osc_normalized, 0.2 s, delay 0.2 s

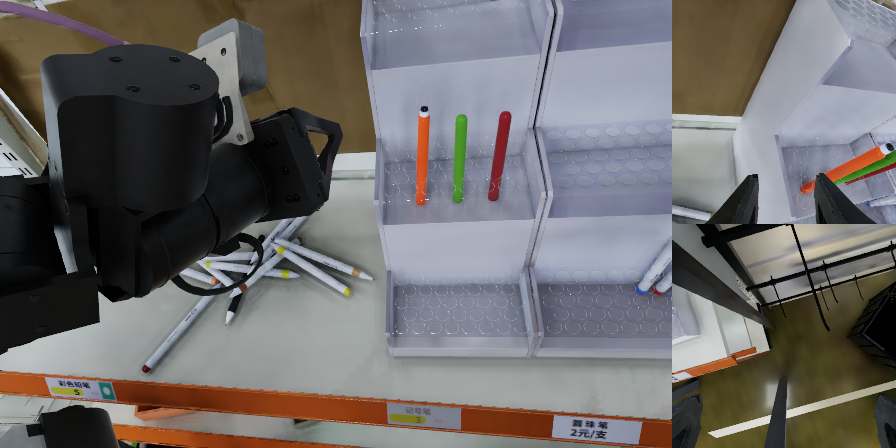R 275 -353 302, 45 1 -89, -1 -100 -2, 90. L 298 181 259, 89 -12 -44, 8 -91 41, 28. Camera 57 6 550, 47 35 -81, 37 -91 -18

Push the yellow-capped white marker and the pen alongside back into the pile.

[0.000, 0.000, 0.000, 0.000, 0.000, 0.000, -1.00, 0.008, 0.060, -0.081, -0.075, 0.166, 0.157, 0.37]
